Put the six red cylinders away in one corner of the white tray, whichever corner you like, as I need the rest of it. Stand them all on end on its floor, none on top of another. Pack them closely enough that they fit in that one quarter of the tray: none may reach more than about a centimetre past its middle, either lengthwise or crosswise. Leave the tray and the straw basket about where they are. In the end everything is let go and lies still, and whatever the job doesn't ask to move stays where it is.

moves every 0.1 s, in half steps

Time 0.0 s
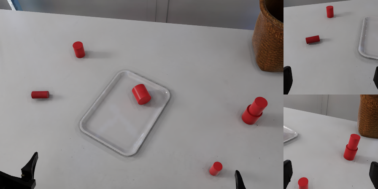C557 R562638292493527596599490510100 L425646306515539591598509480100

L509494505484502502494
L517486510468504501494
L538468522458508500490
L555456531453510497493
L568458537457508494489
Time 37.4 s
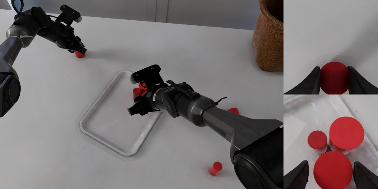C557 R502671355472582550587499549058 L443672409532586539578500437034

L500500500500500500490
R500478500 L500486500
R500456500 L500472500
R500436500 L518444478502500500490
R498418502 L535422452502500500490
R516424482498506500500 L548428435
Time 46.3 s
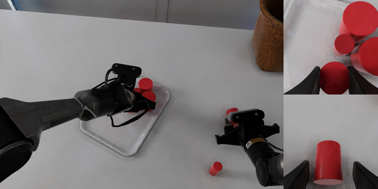C557 R569676341498557582598483514056 L489670353510586550598501478034

R496504504 L504506498
L504504498
L504504498
L504504498
L502504498
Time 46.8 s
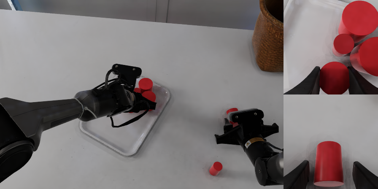C557 R569676341498557582598483514056 L489670353511586550598500478034

R498500500500500500467 L502502498500500498514
R500500500502500500467 L500500498500500500508
R500500500500500500481 L500500500500500500505
R500500498500500500490
R500500498500500500490
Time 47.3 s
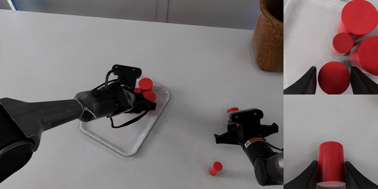C557 R568676341498556583598483514034 L490671353511586550598500478043

R500500498500500500490
R500486498 L500478500
R500472498 L500454500
R496456500497510512490 L498436500
R492446501497520526490 L500420500
R486452505495526533490 L486412501502506498500
R485458508495526533490 L472410503504510496500
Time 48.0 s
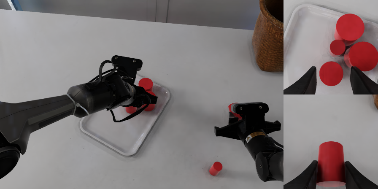C557 R567669342500558582600493505034 L490660353513586550597499476043

R485464510495522531490 L460408506506514495500
R488474505496516522490 L466434503504510498500
R487476507496514522490 L450456503502506500512
R481476508494514523490 L432468503498504502512
R479474512495516527490 L414468506498504504507
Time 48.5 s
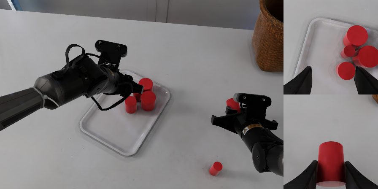C557 R564665343500561579599509494034 L480649355517584551595498470054

R483478510496514522490 L432472507
R481480510496514522490 L432480505498504502513
R479480510494514525490 L424488504496502502513
R477478510493516527490 L412490505496502502507
R481480508494514523490 L430490505
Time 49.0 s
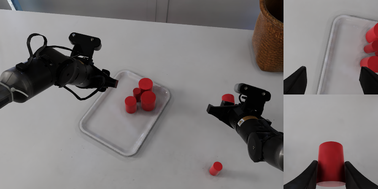C557 R560663345498564577596522484034 L466646357517585549595500469066

R473482511491516527490 L434492505498502502500
R467480515487520535490 L432494505
R462480518484524542490 L436494504
R459480516482526544490 L444492504498500500500
R457484514480526542490 L462492504
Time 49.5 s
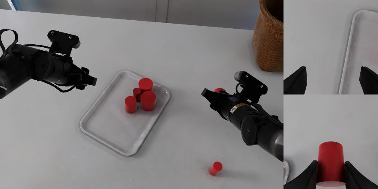C557 R553659349493570571584542467034 L452647358515586548595500469066

R457490514478526540490 L470492501
R459494514476526541490 L484492498
R459500512474528539490 L492492497
R459502510472528539490 L498492496
R459502510470528539490 L498492496
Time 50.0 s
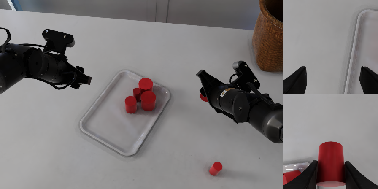C557 R544657352486577562562555445034 L450647359516586548595500468066

R459502510469526535490 L498492496
R459500510469526535490 L498492496
R459502510469528535490 L500492496
R461502510469526535490 L500496496
R459502508467526535490
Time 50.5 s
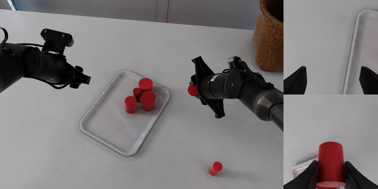C557 R536657356477584550537555425034 L450646358516586548595500468066

R459502508465526536490
R459502508463526536490
R459502508463524534490
R461502508463524534490
R463502508463524532490
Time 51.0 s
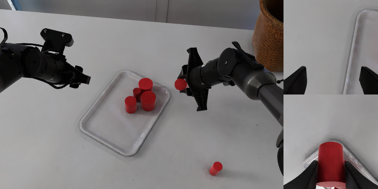C557 R526657359465587536512542410034 L450645358516586548595500468066

R463502510461524532490
R465500510459524532490
R467500507461522530490
R470498505462518526490
R474498503468514521490
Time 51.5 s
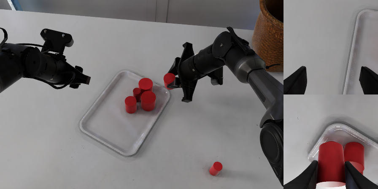C557 R518658363453585522492521403034 L450646358516586548595500468066

R480498500474512519490
R486498497477508516490
R488498499479508514490
R488496501479506512490
R488496501479506512490
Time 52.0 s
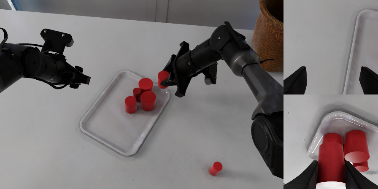C557 R514658364446583515486508401034 L449646358516586548595500468066

R492496497483506510490
R497498494487504507490
R503498494490502503490
R505496493494502503490
R508496495
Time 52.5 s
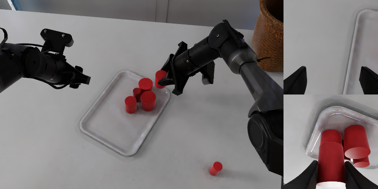C557 R513658365444582512484503401034 L449646358516586548595500468066

R507496493
R505498493
R503498494
R500498496
R500498498
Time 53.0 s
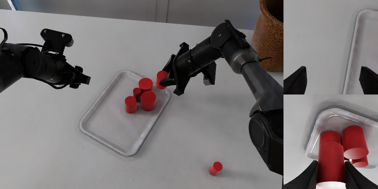C557 R514658364444582511483501401034 L449646358516586548595500468066

hold
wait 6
R499498494
R499500488498498500490
R499524492
R498548500
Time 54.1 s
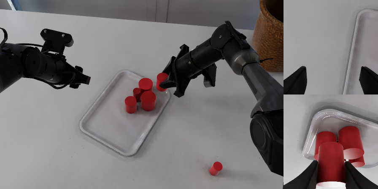C557 R514659362443582509483499401034 L449646358516586548595500468066

R496560504
R495568509
R491562507
R488554505
R488542503
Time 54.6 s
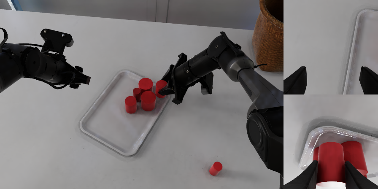C557 R513668362443582509483499401034 L449646358516586548595500468066

R490534503
R492530501
R492528501
R494524501
R494520501
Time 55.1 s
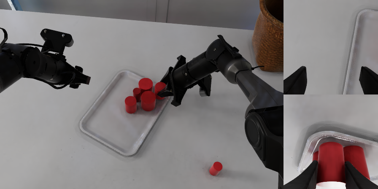C557 R513670362443581509483499401034 L449646358516586548595500468066

R494518501
R494518501
R494518501
R494516501
R496508500502500500514
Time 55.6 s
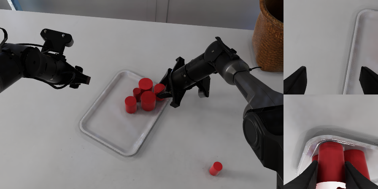C557 R512672362443582509484499401035 L449646358516586548595500468066

R498502500502500500509
R500500502502500500505
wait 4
R500472500
R500446500
R500424500
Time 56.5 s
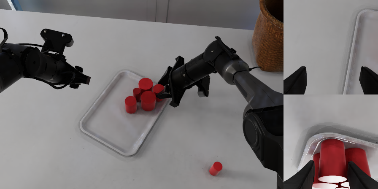C557 R512670363443582510483501401043 L449646358516586548595500468066

R500408500
R515422472501490488500
R529440447504482476500
R529462449504482476500
R534482438503480474500
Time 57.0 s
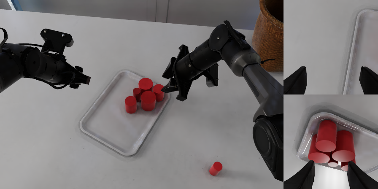C557 R515657358450586510491506401043 L449646358516586548595500468066

R539496428501478472500
R535500432501478474500
R539500432505476471505
R541500428507474469505
R538500438505478473500
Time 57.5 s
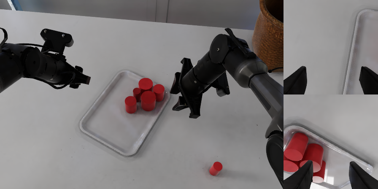C557 R522657343465594503508507401047 L449646358516586548595500468066

R540502440507478471500
R544504435509476469500
R539502444507480473500
R542504442509478471507
R544504437509476471507
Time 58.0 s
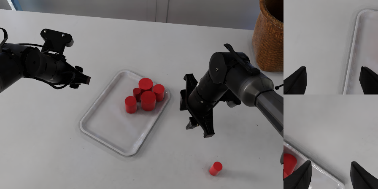C557 R529658330482598503524507403052 L449646358516586548595500468066

R539504446509478473500
R541504444509478471500
R544504439509476469500
R539504446507480473500
R541504444507480473500
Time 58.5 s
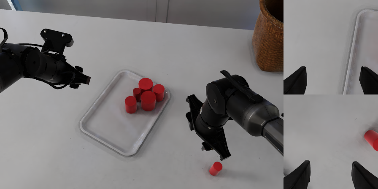C557 R536659317499600506542505409053 L449646358516586548595500468066

R539504446510482475500
R539504448510482475500
R529500469506488481500
R524498476507490485500
R522498478505492487500
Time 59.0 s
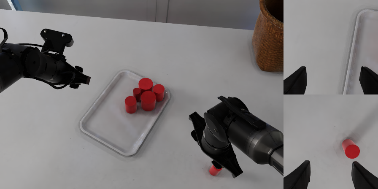C557 R542660308511599510552503415053 L449646358516586548595500468066

R522500474505492485500
R520500478505492487500
R518498482505494489500
R517498486505496491500
R515498488505496491500
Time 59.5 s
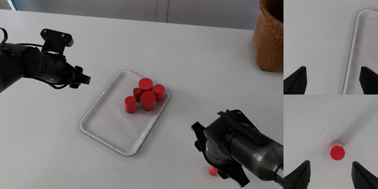C557 R545660304517598512556501417053 L449646358516586548595500468066

R515498486503496492500
R513498489503496492500
R511498493503496494500
R510496497504498496500
R508496501
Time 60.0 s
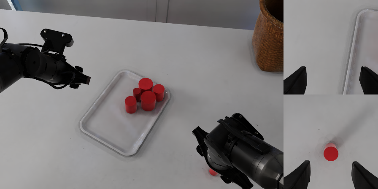C557 R546660302519597514559500419053 L449646358516586548595500468066

R506496501
R506498501
R506498501
R504498502
hold
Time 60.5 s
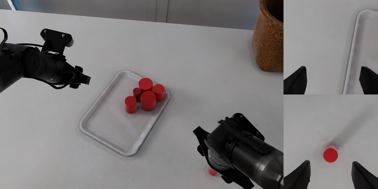C557 R547660302520597515559500419053 L449646358516586548595500468066

hold
hold
R504530504
R507558507
R505552508
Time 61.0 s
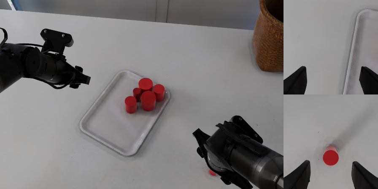C557 R547664302520597516560501420053 L449646358516586548595500468066

R507552507
R509552509
R511548505
R508538503
R506524503
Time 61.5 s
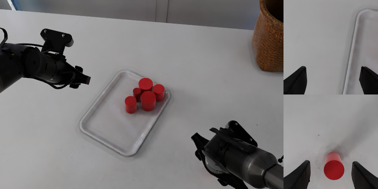C557 R547672304519597517560502420053 L449646358516586548595500468066

R504514502
R506510499
R506508497
R506508497
R506508497
R506508497498502498460
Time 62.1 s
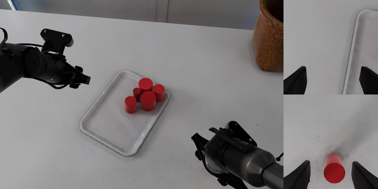C557 R548673304520597516560501420047 L449646358516586548595500468066

R504506500498502498460
R502502500500502498473
R500500500500502500490
R500500500500500500490
R498500500500500500490
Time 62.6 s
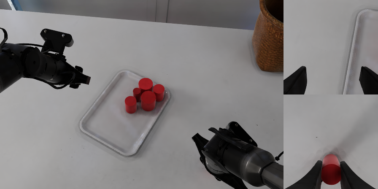C557 R548673304520597516559501419023 L449646358516586548595500468066

R498486500
R498472500
R479436516500484500490
R459402534500468500490
R442406548502460502490
R436426549500460502490
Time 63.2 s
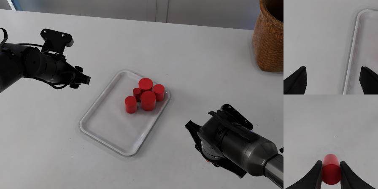C557 R543661310518596519569501428023 L449646358516586548595500468066

R434446547500464502490
R451468531498474500490
R449478531498474500490
R443480538498472500490
R432478549500468500490
